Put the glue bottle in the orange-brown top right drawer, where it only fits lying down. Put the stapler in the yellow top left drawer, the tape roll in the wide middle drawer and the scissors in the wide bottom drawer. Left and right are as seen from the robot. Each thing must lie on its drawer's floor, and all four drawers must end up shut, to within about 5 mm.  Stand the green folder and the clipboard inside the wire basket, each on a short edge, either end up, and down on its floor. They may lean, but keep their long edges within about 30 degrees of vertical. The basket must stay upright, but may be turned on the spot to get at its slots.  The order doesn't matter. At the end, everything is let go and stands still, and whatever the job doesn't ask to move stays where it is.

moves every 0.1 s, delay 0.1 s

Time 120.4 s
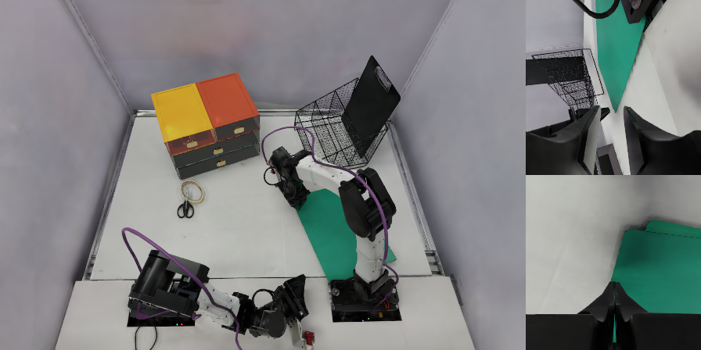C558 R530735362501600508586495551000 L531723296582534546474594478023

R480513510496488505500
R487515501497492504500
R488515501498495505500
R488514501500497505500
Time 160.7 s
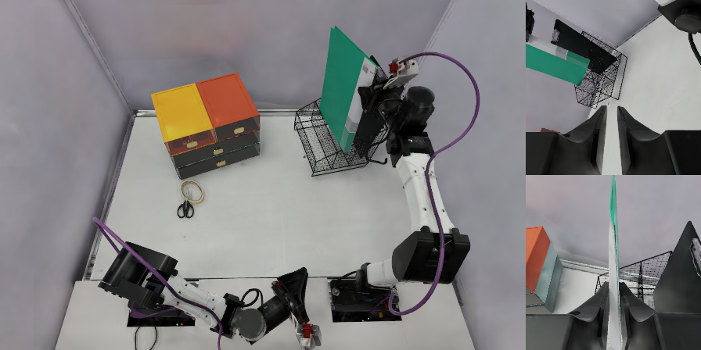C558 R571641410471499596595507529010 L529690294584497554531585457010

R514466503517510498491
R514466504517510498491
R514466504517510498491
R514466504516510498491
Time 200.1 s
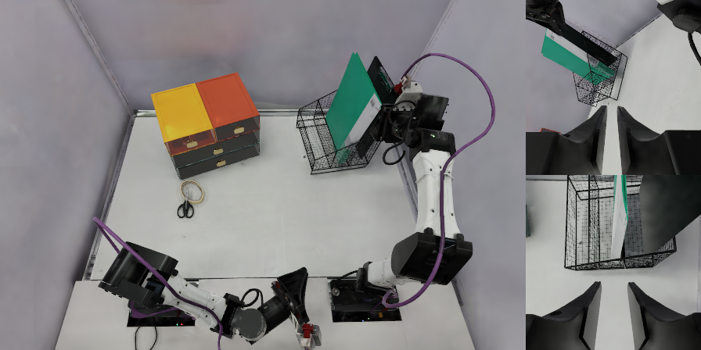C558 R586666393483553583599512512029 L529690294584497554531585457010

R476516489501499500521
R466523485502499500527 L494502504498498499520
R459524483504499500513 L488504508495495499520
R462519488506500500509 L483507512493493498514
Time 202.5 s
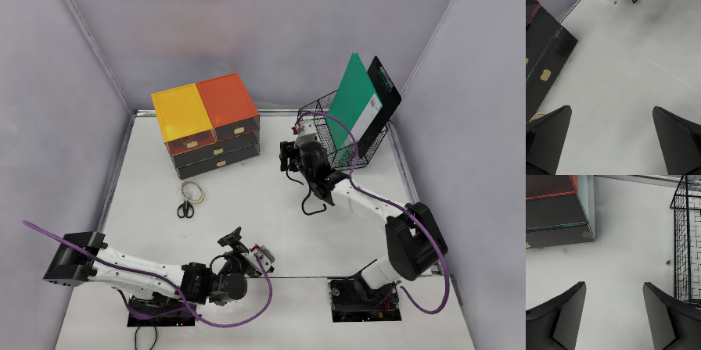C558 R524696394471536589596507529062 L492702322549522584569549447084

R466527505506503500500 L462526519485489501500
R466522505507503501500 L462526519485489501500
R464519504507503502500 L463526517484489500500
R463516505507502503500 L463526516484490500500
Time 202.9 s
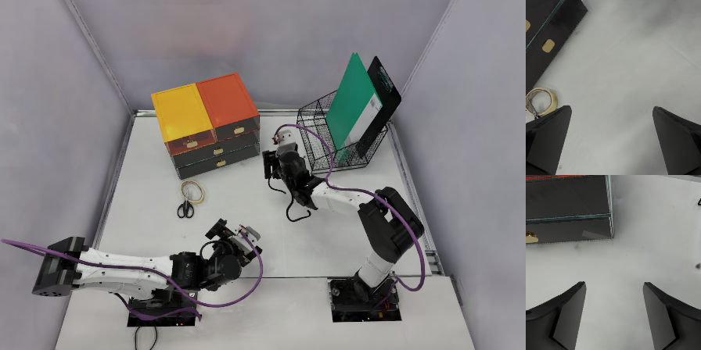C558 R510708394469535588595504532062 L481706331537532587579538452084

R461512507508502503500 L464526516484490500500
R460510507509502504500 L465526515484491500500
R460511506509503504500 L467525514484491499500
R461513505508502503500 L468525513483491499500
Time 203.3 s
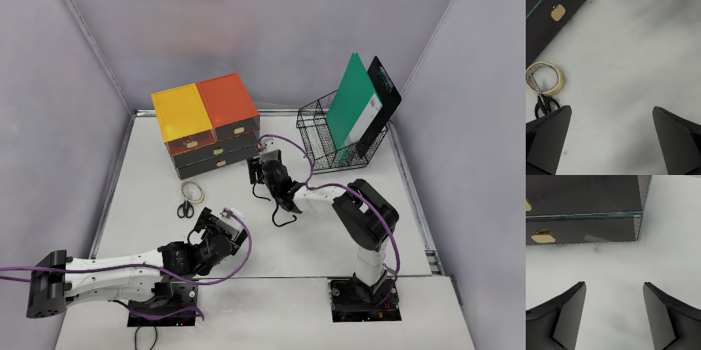C558 R497715394466531589594503534062 L470711338526543587587529460084

R461514505508502502500 L469524513483492498500
R462513505508502502500 L470524513483492498500
R462514505508502502500 L471522512483493497500
R462516503508502501500 L473521512483494497500
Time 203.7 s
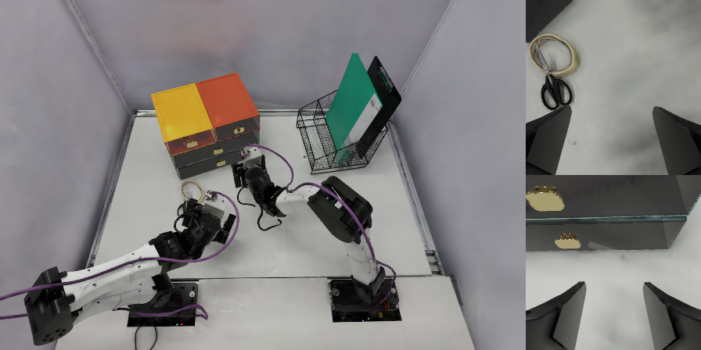C558 R483722395464526590593503536062 L459716345515554583593520470084

R464516503507502500500 L475519512484494497500
R469515502506502500500 L475518515483494497500
R474513501506502500500 L475514518484494496500
R483509501505502500500 L480509518486495495500
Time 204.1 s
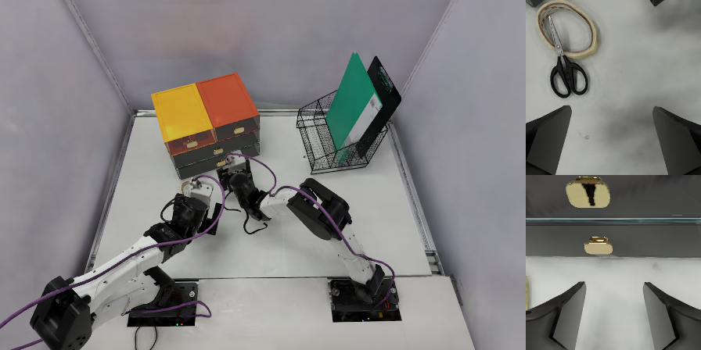C558 R471727396462521590592502538062 L448723350505567574597513481084

R490506504504503500500 L482507518488496495500
R496504506503503499500 L485505516489497495500
R499501508502503500500 L485505516490497496500
R501502507502503499500 L486504513491497496500
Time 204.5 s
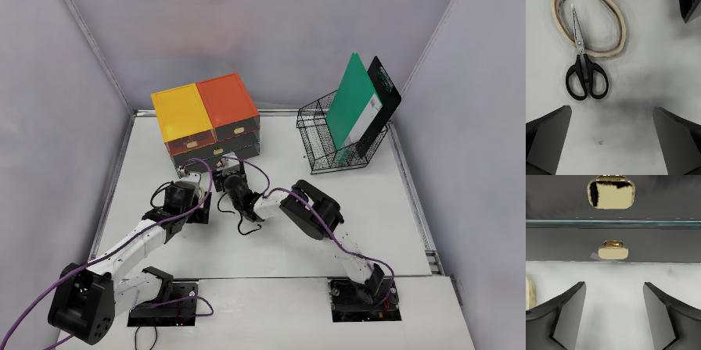C558 R466729397462518591592501539062 L440726356501576565599507491084

R502504505501503499500 L490503511493499497500
R502507504501502498500 L493502508494500497500
R503508503500502498500 L494502507494500498500
R504508503500502498500 L495501506495500499500
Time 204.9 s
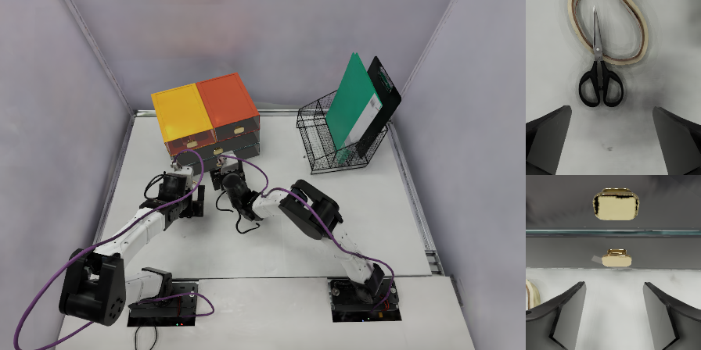C558 R465728398462517591592502539062 L435728360499580559600503497084

R504507502500502498500 L495501506496500499500
R503508503 L495500505496500499500
R503508503500502498500 L494500505496500499500
R503508503500502498500 L495500505496500499500
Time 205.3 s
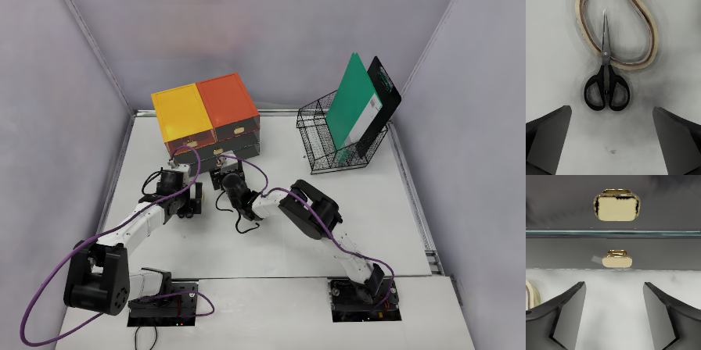C558 R464727398462517591592502539062 L433729361498583556600502500084

R504509502500502498500 L498499504497501499500
R505509502500502498500 L500499501498502500500
R505509502500502498500 L501498500499503500500
R505509502500502498500 L501498501
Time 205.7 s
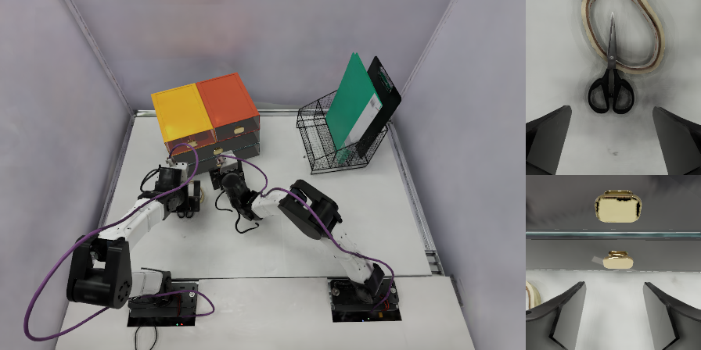C558 R464728398462517591592502539062 L432729362498584555600501501084

R505507502500502498500 L501498500
R504504502 L501498500
R503500502 L501498501
R503498502 L501498501
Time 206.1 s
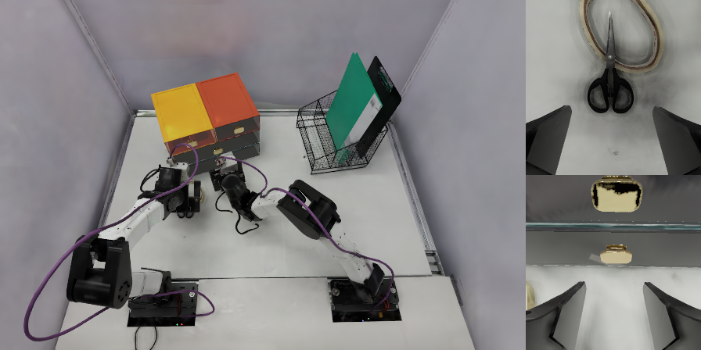C558 R465730398463518591592500538062 L432729362499584554600501500084

R502498502 L500498501
R501498501
hold
hold
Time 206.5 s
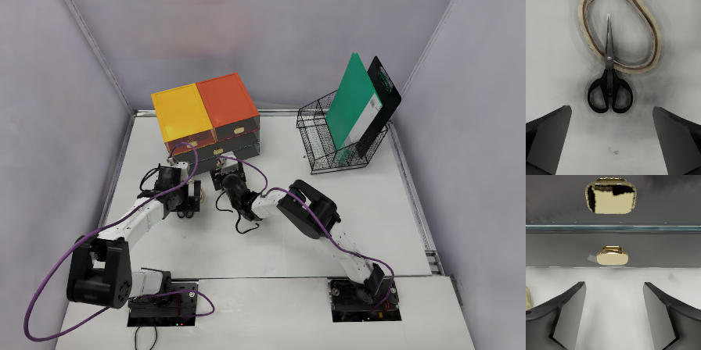C558 R466730399464518591593500537062 L432729362500584554600501499084

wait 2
L500513501
L499527501
L498534502
L498536499
L498526502
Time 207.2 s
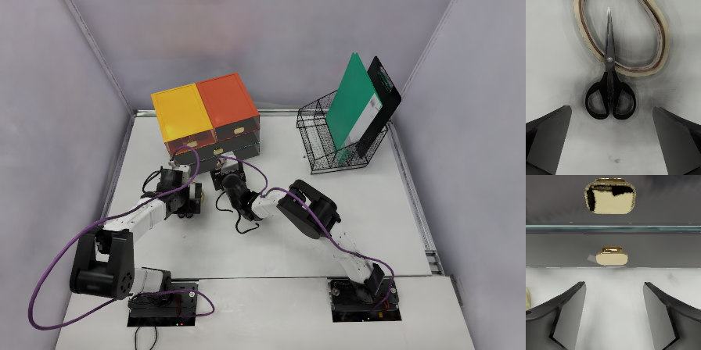C558 R466730399464517592593500537062 L432734362499585553600502499084

L500517505504500499500
R497499505 L500512506504500499500
R494499510 L500512503503501500500
R492499516 L500509500
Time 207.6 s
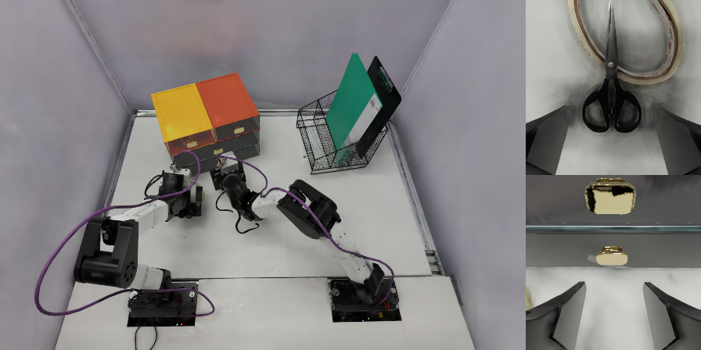C558 R465729399464517592593500537062 L431740363499585553600501499084

R492503519 L500508498
R495511517497499497500 L499508495500500500481
R496516514496499495500 L499508494499500500481
R496517509496498495500 L499508494499500500486
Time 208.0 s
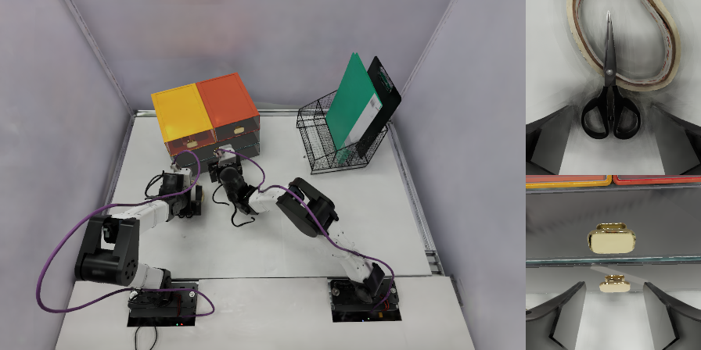C558 R463725405464513593593503536062 L432741364500584554600501498079

R496516506496498495500 L499508493
R498515502497498495500 L499508493
R499514501497498496500 L499508492
R500513500497498496482 L498508491497500501460
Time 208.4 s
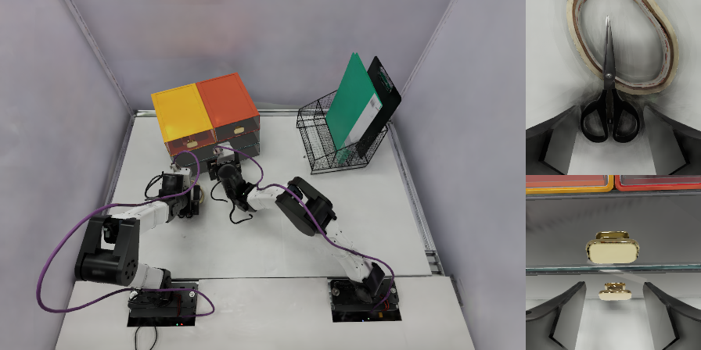C558 R462726407465514592593502535062 L432741365501582557600500498065

R500513500497498496482 L498508490496500501460
R500513500497498496486 L498508489495500501460
R500512500497499497500 L499508489495500501460
R500511500498499497500 L499507489495500501460
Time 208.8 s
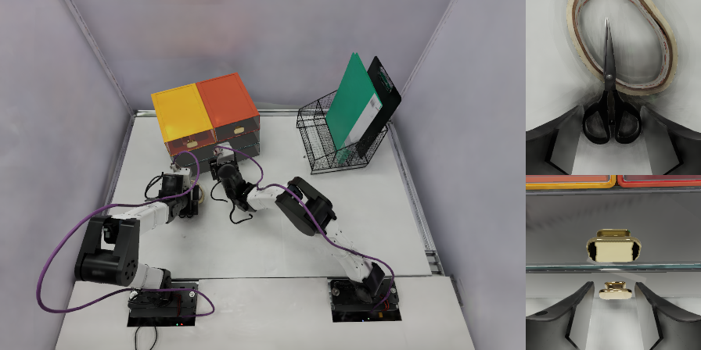C558 R461726407464515592593502536044 L432741366501582558600500498058

R500508500 L499508489495500501490
R500504500 L498508489495500501490
L498501489495500501490
R500497501 L498495489495500501490
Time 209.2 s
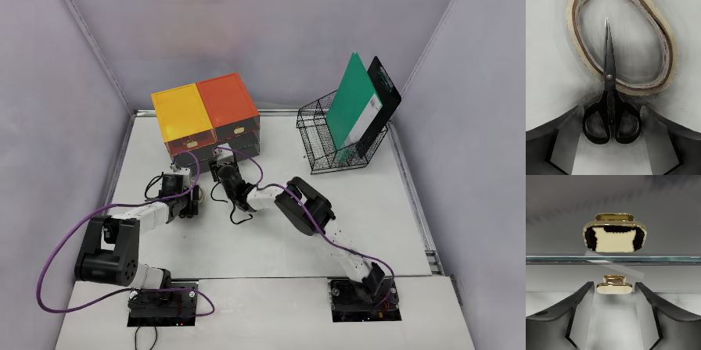C558 R462730407464518591593499537044 L432741366501582558600500498058

R500497500500500501460 L499483489495500501490
R500497500500500501460 L499471490495500501490
R500497500500500501467 L499459495496501501490
R500497500500500501467 L500446506501503501490
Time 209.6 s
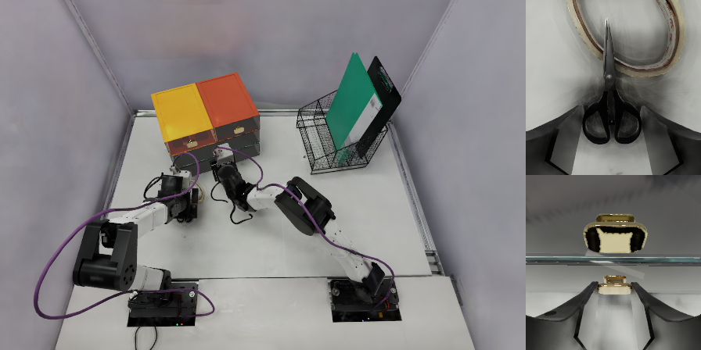C558 R462730407464518591593500537035 L431740360500586551600501498058

R503494493500500501466 L501441514502508501490
R506490486 L501443513501513502490
R511491472 L500449510497519502490
R517493459 L501453507495523503490
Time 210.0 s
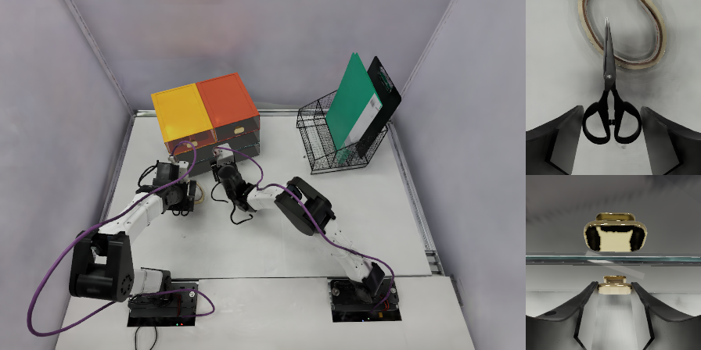C558 R462730407463518591593500537035 L431729362501587549600503493058

R521493453 L502459505495524503490
R522494452 L504464504495523502490
R521494455 L504469502495522502490
R521495455 L503469503495521501490
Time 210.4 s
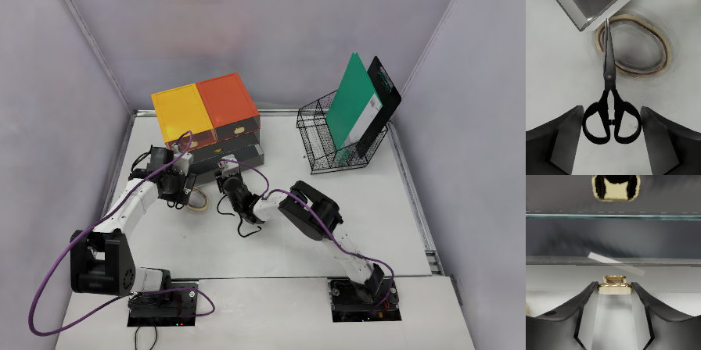C558 R467730394463519591592500538035 L430718364507591542596505471058

R521496453 L503467505496520501490
R521497454 L503466505497519501490
R521497456 L504468505498518501490
R519497460 L504470503498516500490
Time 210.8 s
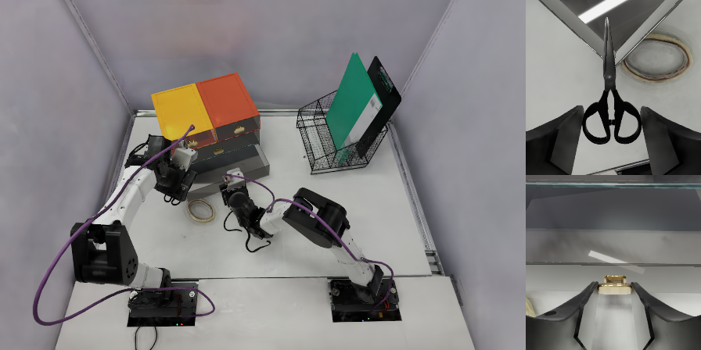C558 R472730381463518591592499538035 L430712365511594533589505455058

R517497465 L503474503498514500490
R514497471 L503477503499511499490
R512498475 L503480503501508499490
R511498478 L504483503502505498490
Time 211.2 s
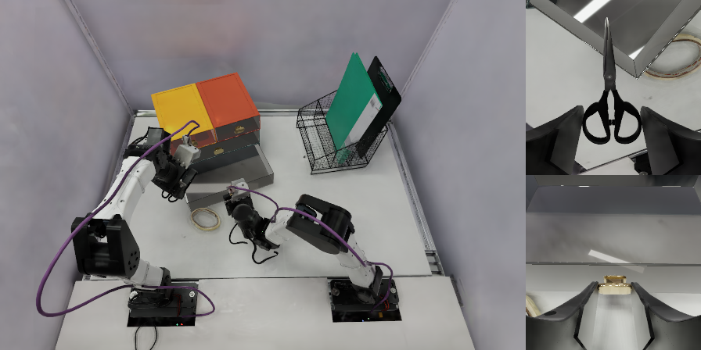C558 R475730373463518591592499538035 L430709365513595527583504444058

R511498479 L504484504504503498490
R511498480 L504484506504501497490
R510498482 L504484508505501497490
R507500488 L505483508505501497490
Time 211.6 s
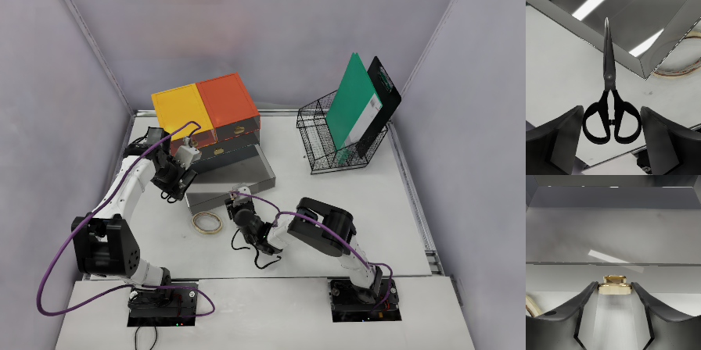C558 R477730369463517591593499538035 L430708364513596525581504442058

R505503492 L504485508505501497490
R504504495 L503489505504500498490
R504504495 L502495501
R504504495 L500497499
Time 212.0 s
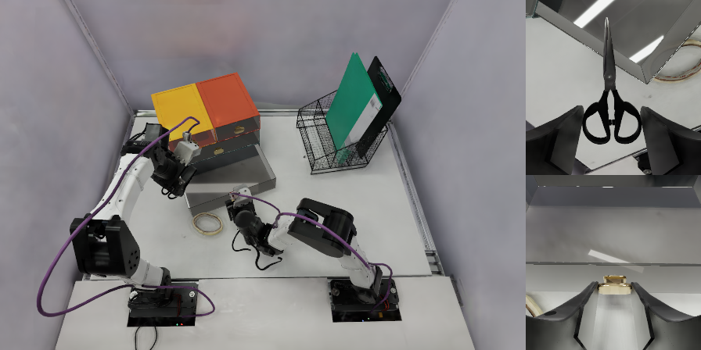C558 R477730369463517591593499538035 L431705366516595528581504441058

R504504495 L500497499
R504504495 L500497499
R504504495 L500498499
R504504495
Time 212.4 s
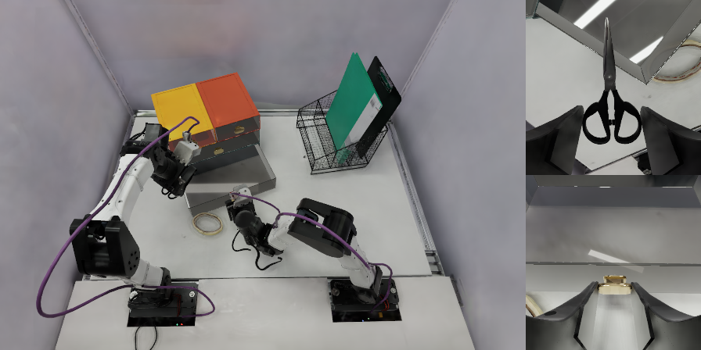C558 R477730369463517591593499538035 L431705366516594529581504441058

R504504496
R503504498
R502504499
R502504500
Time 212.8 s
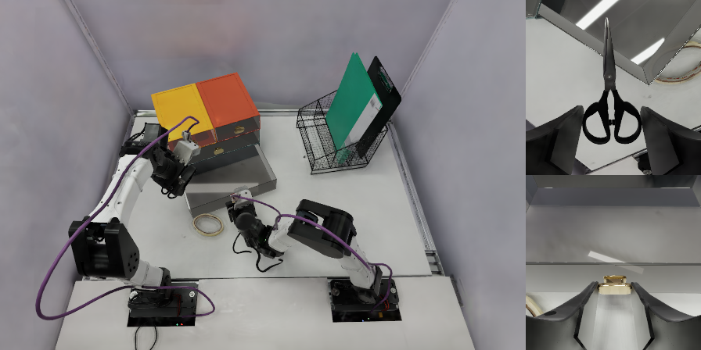C558 R478730367463516592593499537035 L431704366516594530581504441058

R502503500
R502504500
R502503500
R502503500
R502503500
R502503500
R502503500
R502503500
R502503500
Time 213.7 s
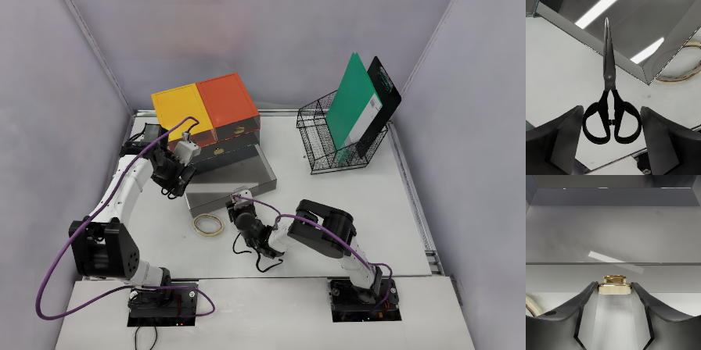C558 R478730367463516592593500537035 L431705365516594529581504442058

R501503500
R501503500 L508504506499504501490
R501503500 L517508511497507502490
R501503500 L527514517496511502490
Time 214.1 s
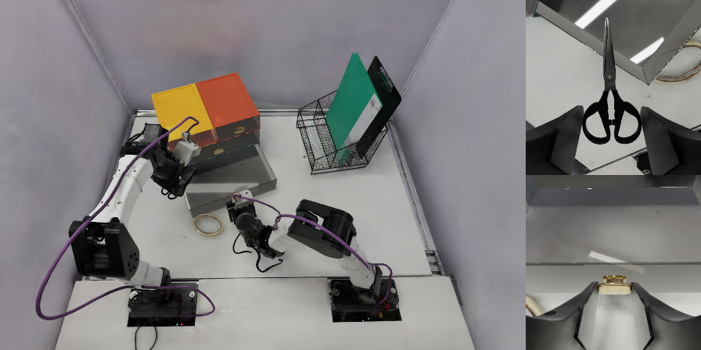C558 R478730367464516592593501537035 L431705365516594529581504441058

R501503500 L536517524495515503490
R501503500 L530512523498513503490
R501503499 L530510525499513503490
R501503499 L530510525499514504490
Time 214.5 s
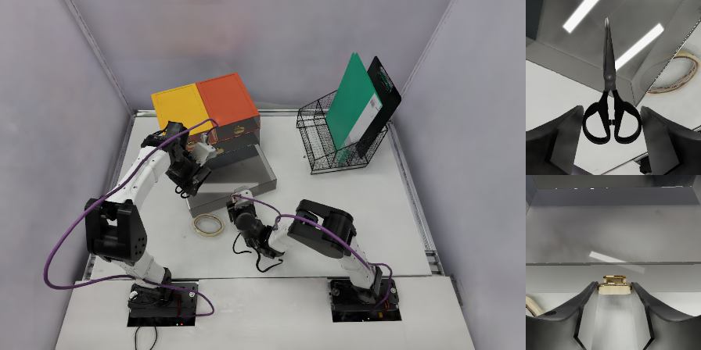C558 R478730367464516592593501537035 L440711369518596520574500433058

R501503499 L526508524499513504490
R501503500 L526510521498514504490
R501503500 L522510517498513504490
R501502499 L519508515499512503490
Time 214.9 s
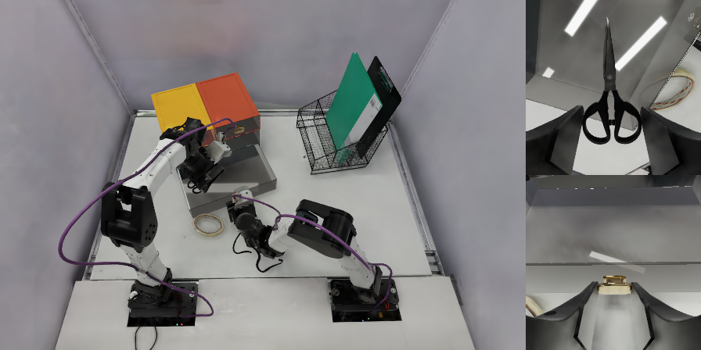C558 R478730367464516592593501537035 L450715375519597515566499425058

R500502499 L516507512498510503490
R500502499 L510510507498508503490
R501502500 L506511505499506503490
R501502500 L505519503499505502490
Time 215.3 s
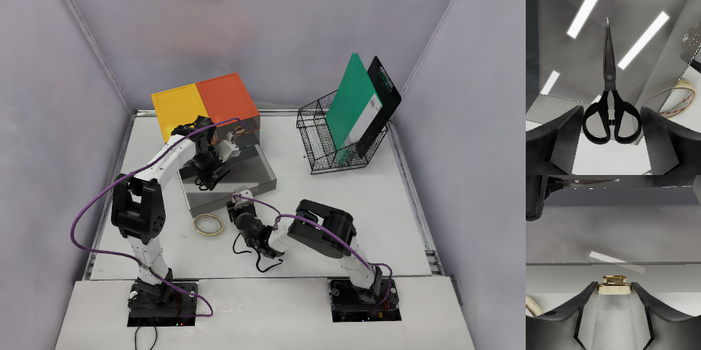C558 R478730367464516592593501537035 L454717378518597513561499421058

R501502499 L505526504500504502490
R500502499 L505536504500504502490
R500502499 L505543503499504502490
R501502500 L505541505500504502490
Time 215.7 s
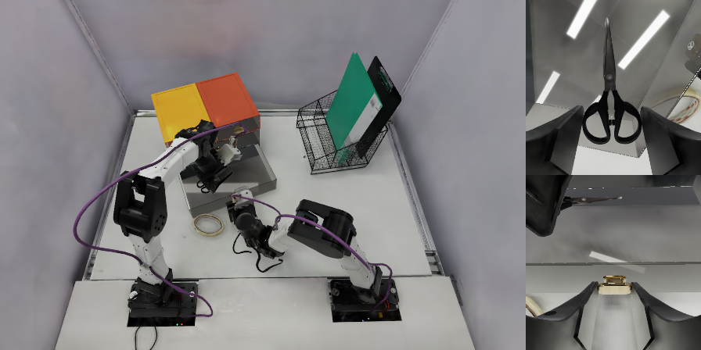C558 R478730367464516592593501537035 L455724378518598512560499420058

R501502500 L505538507501504502490
L505531508502503501490
L505526507502503501490
L504520506501503501490
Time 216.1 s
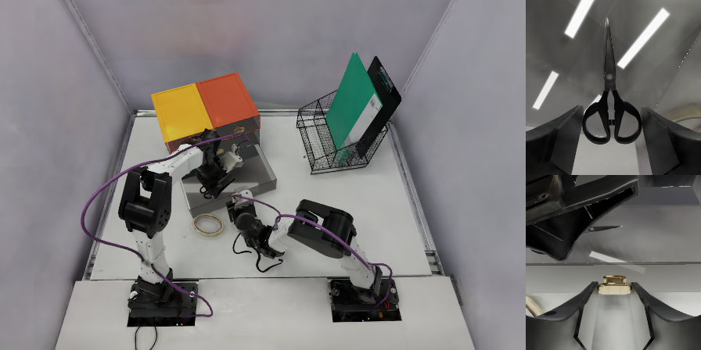C558 R478730367464516592593501537035 L456734379518598511559498420058

L504516504501503502490
L503512502500503502515
L502510500500503502515
L501509499499503502514
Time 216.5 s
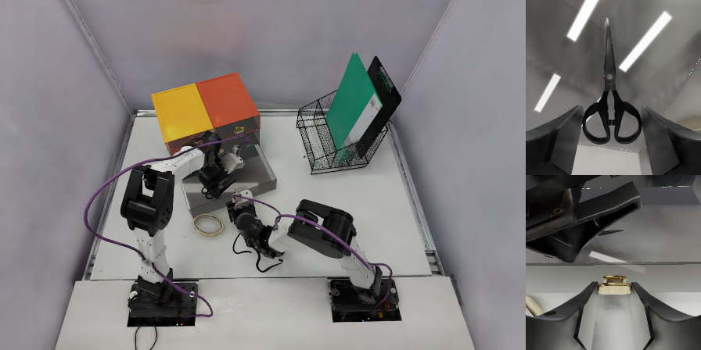C558 R478730367464516592593501537035 L456736380519597513559499419058

L501508499499503502500
L501508498498503502500
L501508498498502502500
L500507498498502502500
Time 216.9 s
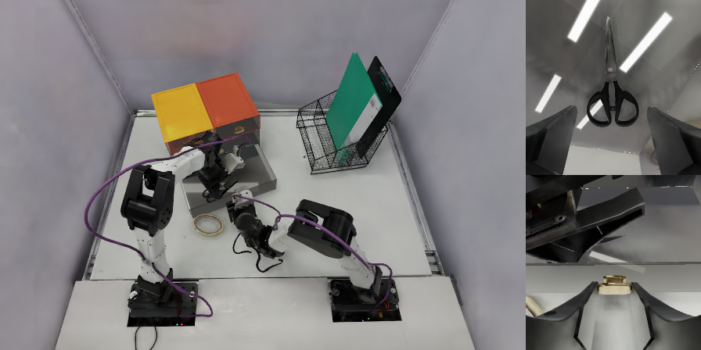C558 R478730367464516592593501537035 L457737380519597513559499419072

L499494498
L498480499
L496462499
L496446499
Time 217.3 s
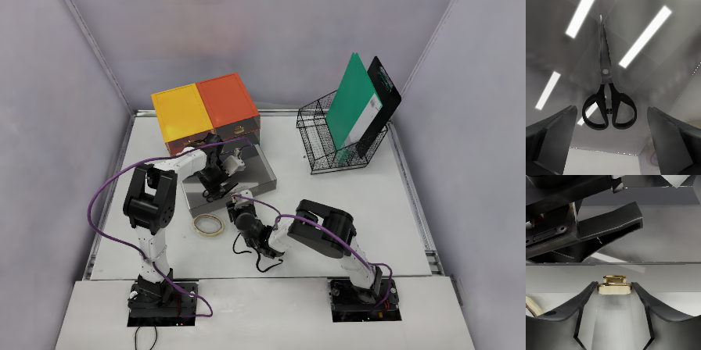C558 R478730367464516592593501537035 L456738379517598510558498418072

L495433499
L493426497503500500500
L493441495
L493460493
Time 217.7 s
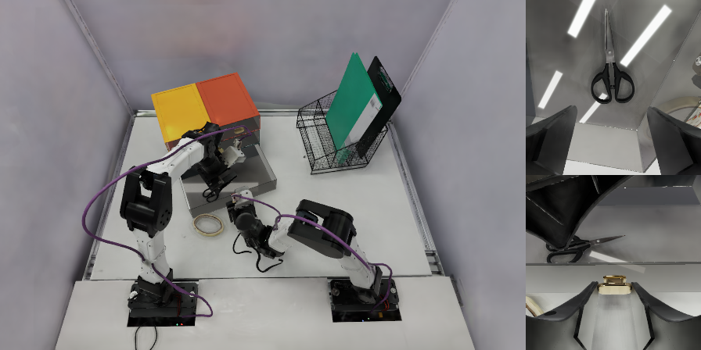C558 R478730367464516592593501537035 L457727380517598510557499418072

L492479491
L493487492
L495486496
L496486498
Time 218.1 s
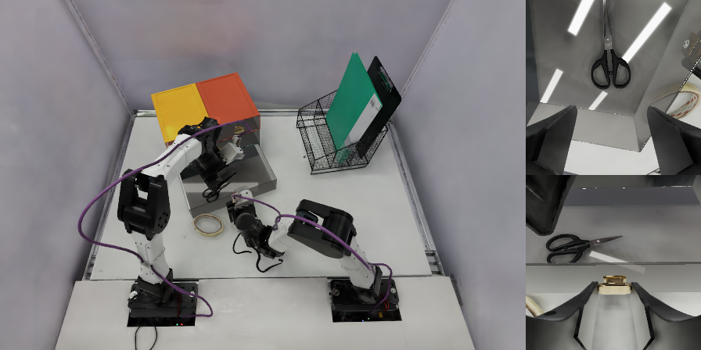C558 R478730367464516592593501537035 L456720379516598509557499418072

L498487501503500499500
L500490503503500498500
L500494504
L500500503
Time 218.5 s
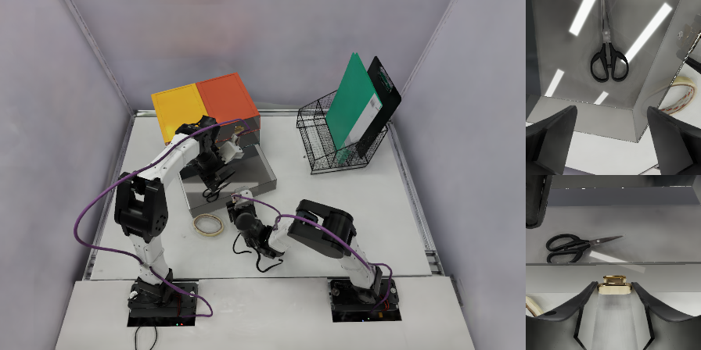C558 R478730367464516592593501537035 L456717378517598511556500417072

L500503501
L501503501
L502503500
L502503500
L502503500
L502503500
L502503500
L502503500
L501503500
L492499492500504499480
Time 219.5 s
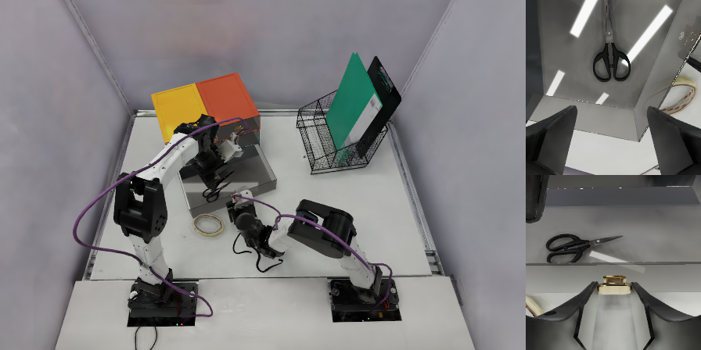C558 R478730367464516592593501537035 L455716378517598512557500418072

L483495483500508498480
L474493472500513497471
L469487465501516496485
L471485465502518495489
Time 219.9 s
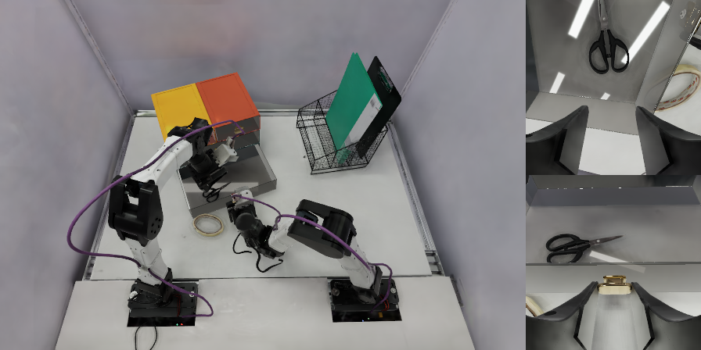C558 R478730367464516592593501537035 L450717374519598510552498415044

L474490461501520495500
L475498457499521496500
L478503457497520497500
R497500506 L480507455497521497500
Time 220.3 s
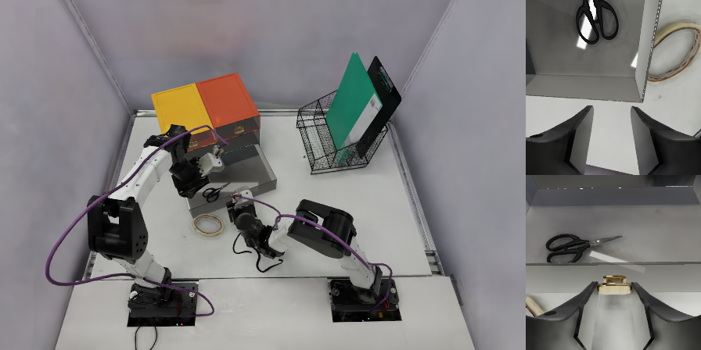C558 R478730367464516592593501537035 L441713365525596509538499408038

R495500512 L482509455498522496500
R493500515 L484511456498521496500
R487500526 L487514455498521497500
R483500536 L490518455498521497500
